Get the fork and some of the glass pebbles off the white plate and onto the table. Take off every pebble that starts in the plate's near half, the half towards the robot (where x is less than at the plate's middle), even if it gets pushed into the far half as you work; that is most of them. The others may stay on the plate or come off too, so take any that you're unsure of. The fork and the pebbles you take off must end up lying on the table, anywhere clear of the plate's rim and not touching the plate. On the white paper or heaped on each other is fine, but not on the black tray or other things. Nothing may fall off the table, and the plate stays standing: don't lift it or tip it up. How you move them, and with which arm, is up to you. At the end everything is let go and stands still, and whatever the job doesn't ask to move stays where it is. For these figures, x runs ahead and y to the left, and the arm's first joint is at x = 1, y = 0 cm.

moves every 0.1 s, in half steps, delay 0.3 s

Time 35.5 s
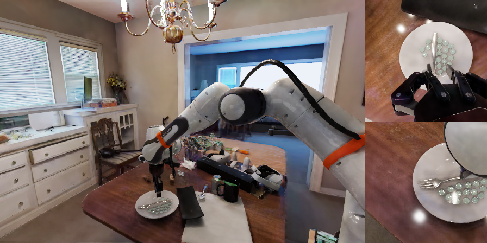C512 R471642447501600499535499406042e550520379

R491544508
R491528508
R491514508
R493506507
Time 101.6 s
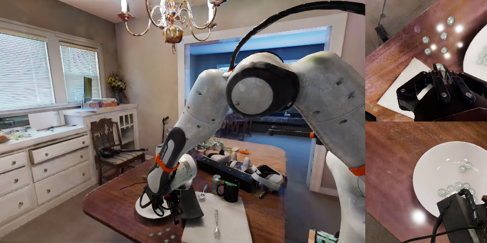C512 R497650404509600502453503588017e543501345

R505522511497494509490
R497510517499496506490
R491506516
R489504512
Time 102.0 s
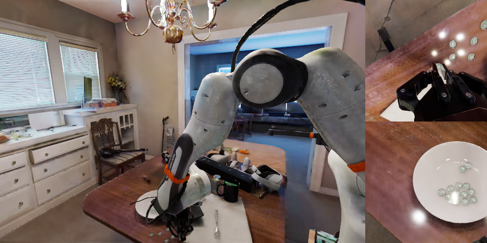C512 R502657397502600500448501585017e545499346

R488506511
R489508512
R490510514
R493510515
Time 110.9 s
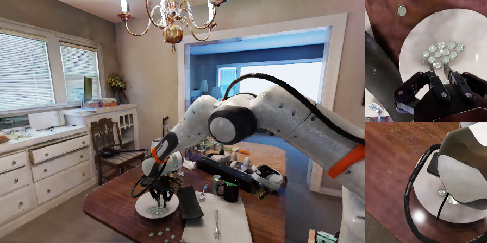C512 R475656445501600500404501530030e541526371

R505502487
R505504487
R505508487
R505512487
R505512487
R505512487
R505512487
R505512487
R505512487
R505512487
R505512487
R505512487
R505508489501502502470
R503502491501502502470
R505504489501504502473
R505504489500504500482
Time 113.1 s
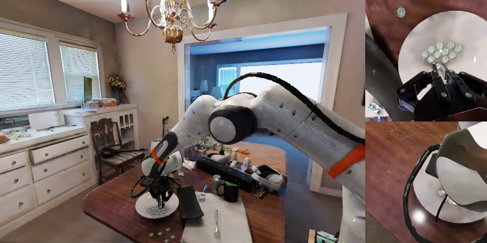C512 R475655444500600500405500530018e542522369

R578448322501526502490
R586460319501528502490
R589472324501528502490
R590480328501530504490
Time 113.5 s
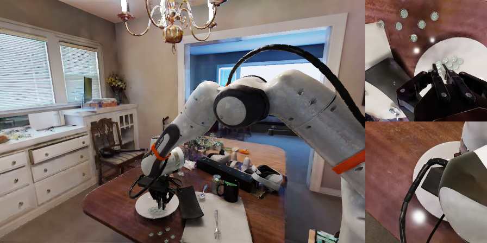C512 R479648426501600500408501539018e543510360

R580502349501530504490
R571522371501530504490
R551538419502530506490
R531548457502530506490
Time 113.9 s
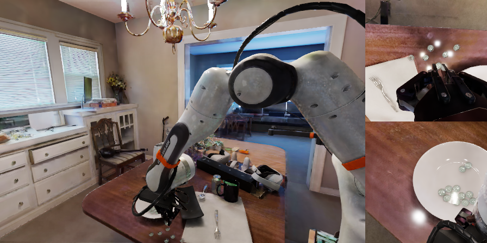C512 R489648401503600500412502548018e546500350

R517538486502524506490
R507532503502518506490
R500520507502514506490
R495512506501510504490
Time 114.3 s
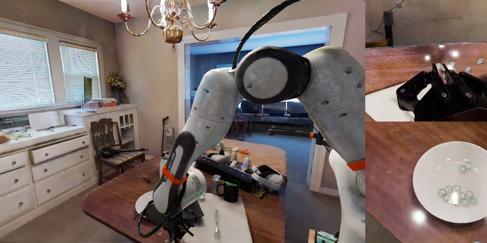C512 R495656390502600500418502557018e546498346

R492506506501510504490
R489504505502508506490
R489508505501508504490
R491510504501508504490
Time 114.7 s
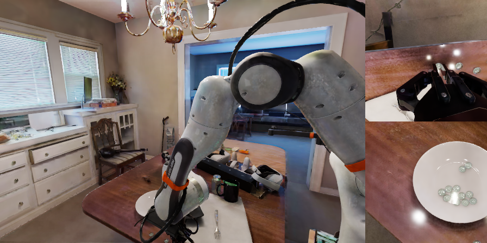C512 R496659390503600500419502558018e544501346

R492510506501508504490
R492510506501508504490
R492510506501508504490
R493510505501508504490
R493510505501508504490
R495510503501506504490
R495510503501506502490
R497510502
R497510502
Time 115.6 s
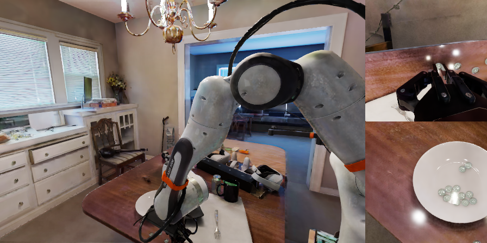C512 R495659390501600500420501560018e544501347

R498504504501504502514
R497498502501504502506
R498464504501504502506
R498430504
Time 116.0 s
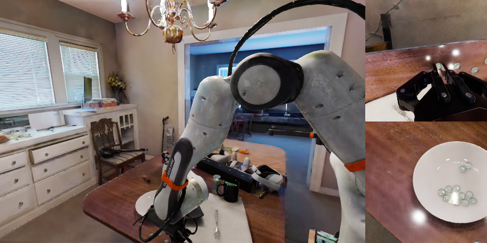C512 R495659390501600500420501560018e544501347

R485406545501498502506
R476390578498494501506
R468406615497492499500
R463432643496490498500
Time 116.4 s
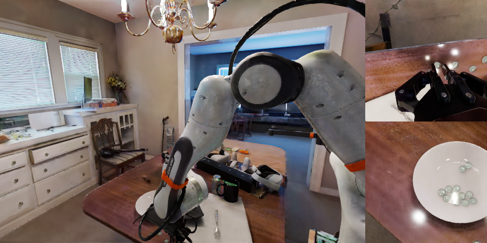C512 R494656392500600501420499560025e545500347

R460462659496488498500
R457486666498486497500
R452508670499486496500
R447522669499486496500
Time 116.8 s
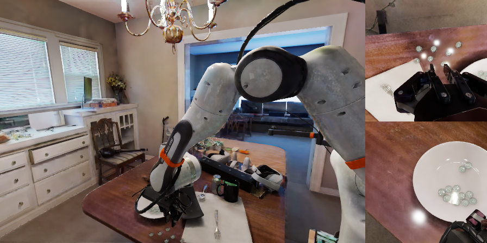C512 R488644410499600500418499557030e547499351

R451540636499484496500
R455554607499484496500
R467552562499486496500
R476544532499488496500
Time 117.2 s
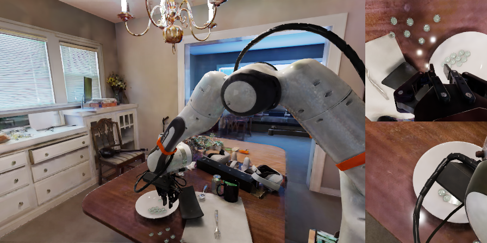C512 R483645434499600500415499552030e545508361

R482522513498492497500
R486504505499494498500
R491490504
R495484503
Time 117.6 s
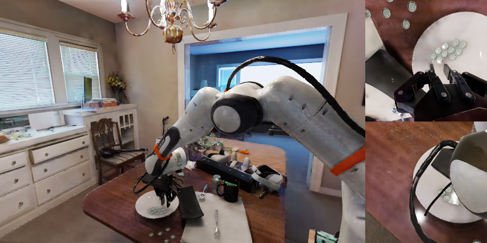C512 R480654441500600500412500548030e542519367

R498484504
R499486503
R501486502
R503488501
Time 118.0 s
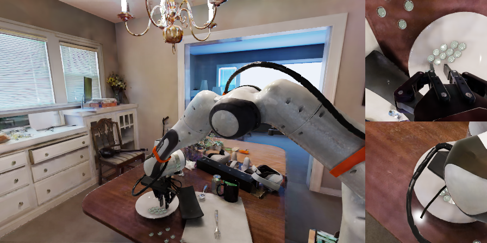C512 R479654442500600500412500548030e541520368

R502490499
R503490498
R502490499
R502490499
R502490499
R502490499
R503490498
R502490499
R501492497
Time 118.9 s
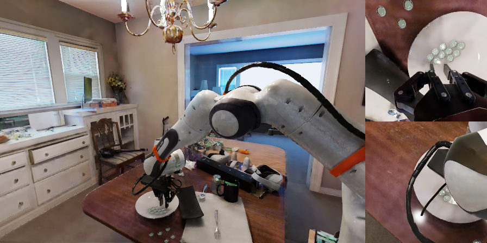C512 R479654442500600500412500547030e541520368

R501492497
R502494496
R502494496
R502494496
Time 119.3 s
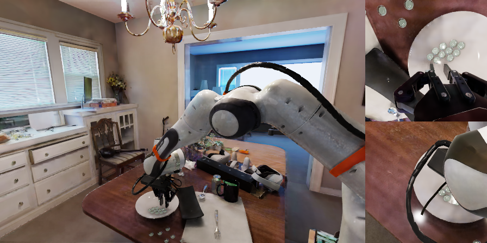C512 R479653442501600500412501547030e542520368

R502494496
R502494496
R502494496
R501494497
R502494499
R503496498
R503498498
R503500498
R503500498
R503506498
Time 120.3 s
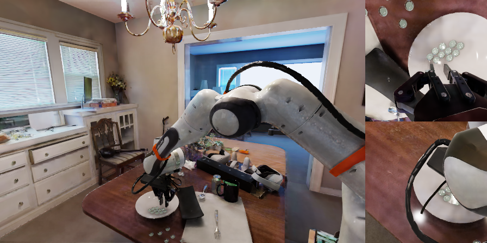C512 R478652442501600499412501547030e542520368

R503512498
R503518498
R503522498
R504524499
R506524501
R502522492
R498518480
R497516482
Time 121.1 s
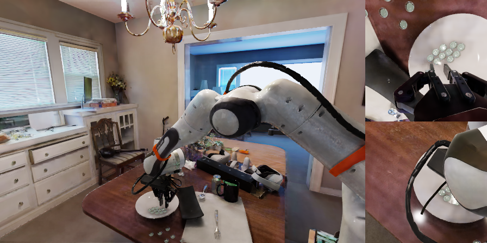C512 R479654441501600499412501547030e542520368

R501514487
R504512495
R503512498506502501500
R503516498506502501500
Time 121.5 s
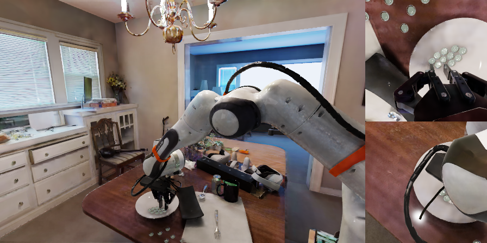C512 R478655439501600497411502546030e542521368

R503520498506502501500
R502518499506502501500
R502518499507502503500
R503518501507502503500
R503518501506502501500
R501516502506502501500
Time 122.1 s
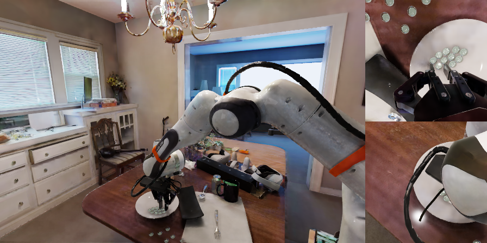C512 R478655439501600497411502546030e542521368

R499514503506502501500
R499514503506502501500
R499514503506502501500
R499514503506502501500
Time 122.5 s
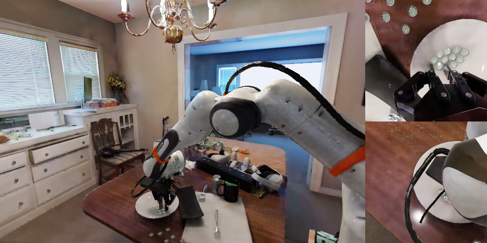C512 R479656438501600497411502546030e542521368

R499514503506502501500
R499512503506502501500
R500512500
R503510501
R504510499
R506510501
R506510501
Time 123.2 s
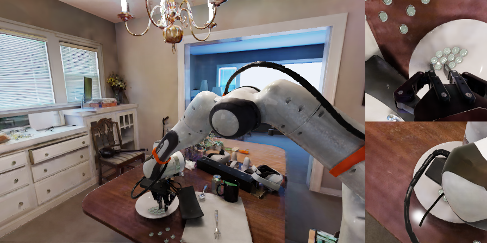C512 R478656439500600499411500546030e541521368

R506510501
R506510501
R506510501
R506506501502502499470
R504502499502502499470
R504502499502502499474
R504502499502502499482
R504478499502500499482
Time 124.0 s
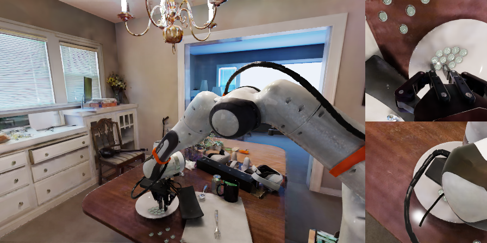C512 R478656439500600499411500546018e541521368

R504454499502500499482
R529434468502498499490
R552416435500494500490
R580420398500492500490
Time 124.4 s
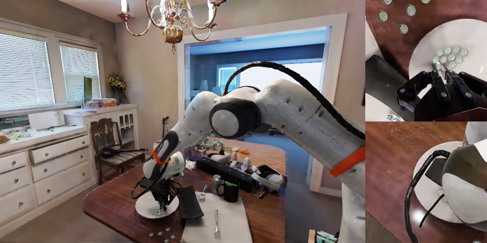C512 R478656439500600500411500546018e542519367

R602432373498488501490
R616448361498486501490
R622458357497486499490
R622468357498484501490
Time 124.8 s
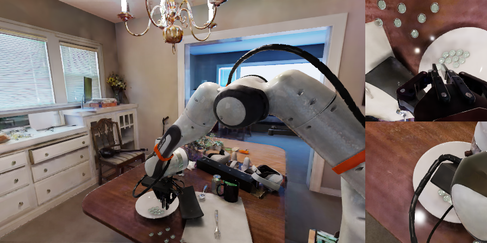C512 R484649430500600501410500544018e544509361

R619474359498484501490
R603496375499484503490
R586514389499486503490
R553532429498486504490
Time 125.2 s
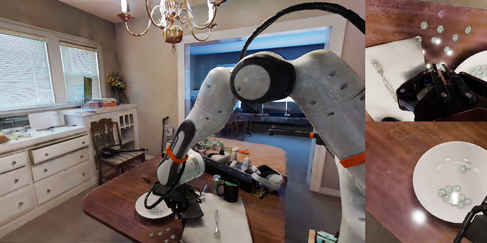C512 R501648411502600501408501539018e550497354

R525542463498488504490
R503536491498492504490
R493530507499496506490
R489522512
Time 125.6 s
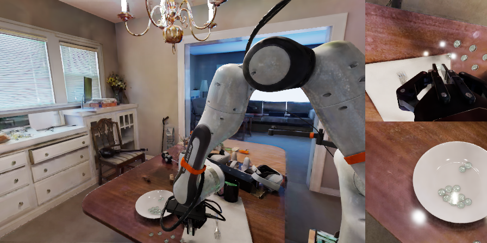C512 R512653396502600501405502533018e553493352

R485514513
R482510513
R479508512
R479508512
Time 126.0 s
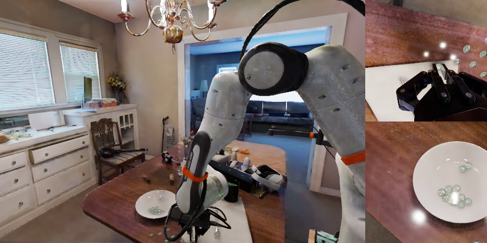C512 R514657396502600501405502531018e551495353

R479508512
R479510512
R481512511
R481512511
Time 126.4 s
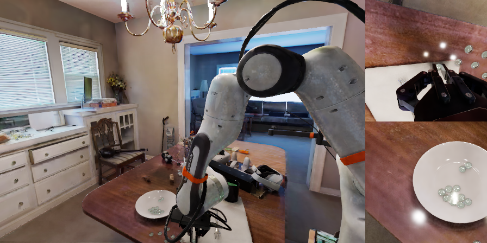C512 R514658396502600501405501531018e551496354

R481512511
R484512511
R484512511
R484512511
R484512511
R484512511
R485512510
R490512507
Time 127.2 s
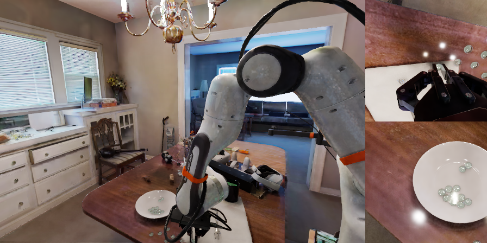C512 R513658396501600501405501531018e551496354

R497512502
R501512497
R502512496
R502512496
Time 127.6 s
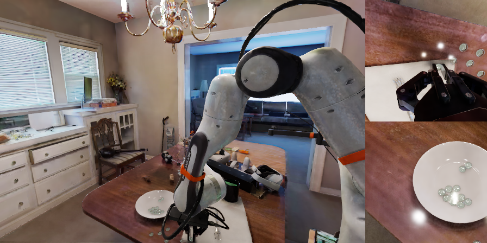C512 R511658398499600501405499531018e551497355

R502502496498498497514
R502494496498498497506
R502464496498500497506
R504430495
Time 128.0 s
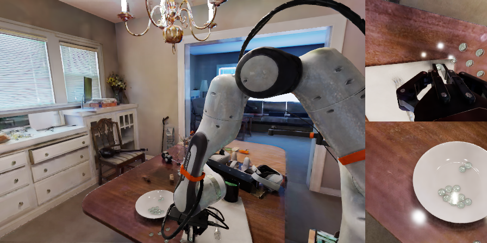C512 R511658398499600501405499531018e551497355

R478408525498504497510
R450390551496506498510
R424404580496510498508
R410426599498512497500
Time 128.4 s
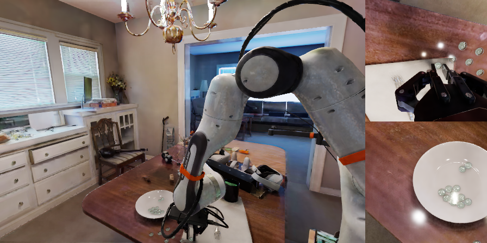C512 R510656399500600501405499531026e552496355

R407454611499512496500
R404478618500512493500
R404496625500512493500
R403506630500512493500
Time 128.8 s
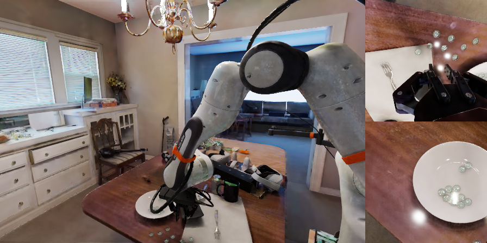C512 R497644412497600500406498535034e552496355

R401512634502512492500
R398516634500512490500
R414528611500512490500
R431540589502512492500
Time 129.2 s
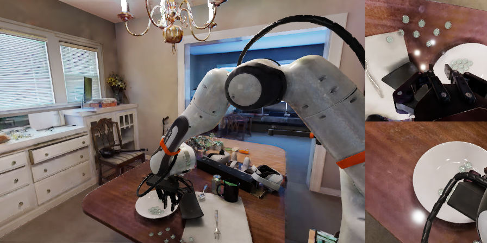C512 R483645429497600499408498540034e546506361

R457538557503510491500
R476530532502508492500
R486508515503506493500
R491488508501504494500
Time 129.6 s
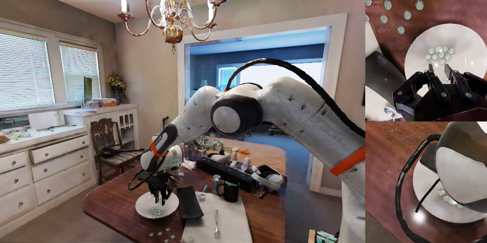C512 R473651442498600499410499544034e541521368

R495476506501504494500
R496470505501504494500
R499472503501504494500
R501474502501504494500
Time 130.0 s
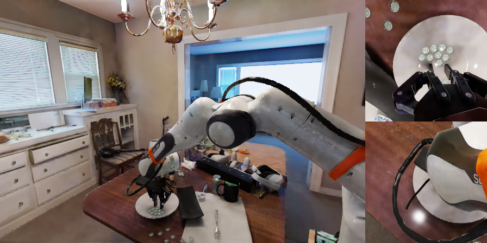C512 R471656444498600499411499545034e540528370

R503476501500502493500
R503476501500502493500
R503474501500502493500
R504474502501502494500
R504474502501502494500
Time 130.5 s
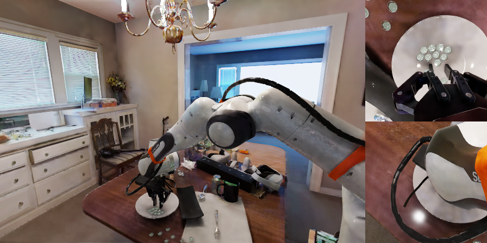C512 R470656444498600499411499546034e540528370

R504474502501502494500
R504474502501502494500
R504474502501502494500
R504474502501502494500
R506476501501502494500
R506478501
R506484498
R506488498
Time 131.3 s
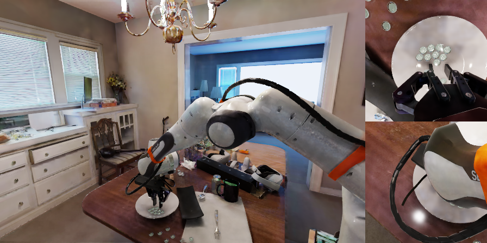C512 R470655444499600499411500546034e540528370

R508490497
R508490497
R508490497
R508490497
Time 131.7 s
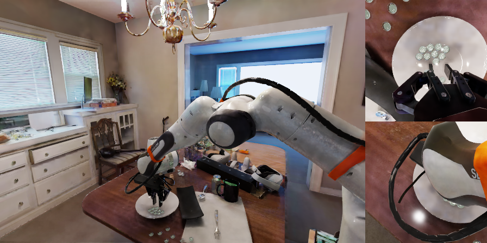C512 R470654444500600499411500546034e540527370

R508490497
R506490498
R506492498
R505494497
R505498497
R505500497
R505500497
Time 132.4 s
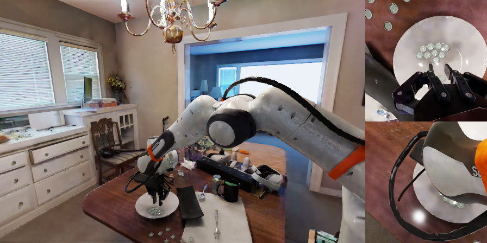C512 R470653445500600499411501546034e540527370

R507506495
R507512495
R507518495
R507522495
R503522498
R501522497
R496520488
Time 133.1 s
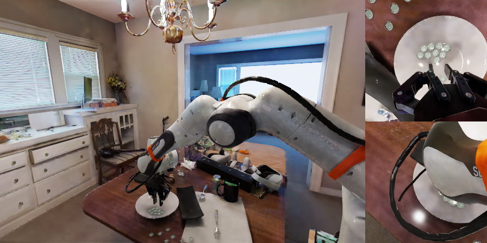C512 R471653444501600499411501546034e540527370

R493518476
R491516477
R492514481
R494512487
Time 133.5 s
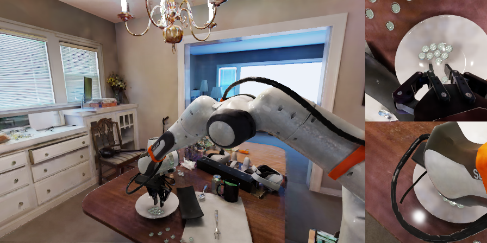C512 R472654444502600499411502546034e540527370

R497510495505500504500
R496514498505500504500
R496518498505500504500
R495516496
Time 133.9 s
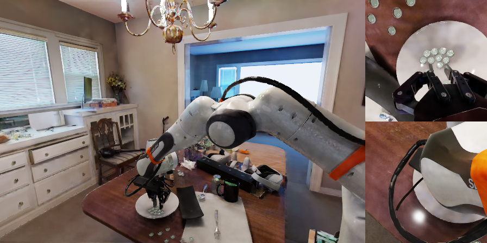C512 R471655441502600498411503546034e539527369

R493514497503500505500
R492512498503500505500
R492512498503500505500
R492512498503500505500
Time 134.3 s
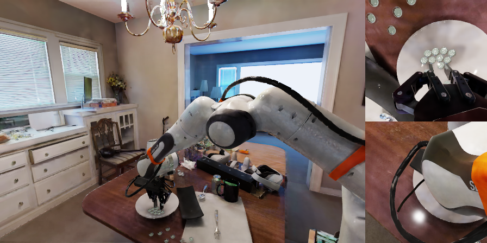C512 R472656441502600498411503546034e539527369

R492512498503500505500
R492512498503500505500
R493512497
R493508497
R496508498
R498508497
